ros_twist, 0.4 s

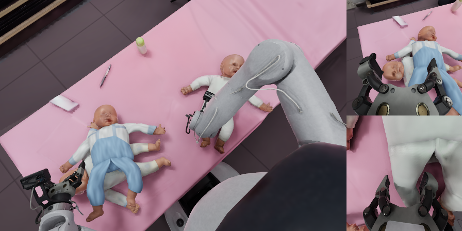R 320 -235 24, 18 -36 -91, -89 -45 0, 84. L 462 346 231, 80 -21 -57, -25 -97 1, 121. Camera 239 29 924, 20 -15 -97, -62 -79 0

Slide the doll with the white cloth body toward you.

right_twist: {linear: {x: 0.003, y: -0.006, z: -0.016}, angular: {x: 0.00, y: 0.00, z: 0.00}}
right_gripper: {position: 0.084}
left_twist: {linear: {x: 0.000, y: 0.000, z: 0.000}, angular: {x: 0.00, y: 0.00, z: 0.00}}
left_gripper: {position: 0.121}
